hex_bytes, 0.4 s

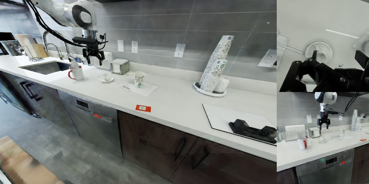R -320 196 681, -7 100 0, -99 -6 13, 88. Camera 359, 2 53 85, 100 -4 0

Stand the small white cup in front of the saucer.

5B57D48E68397D77C2003
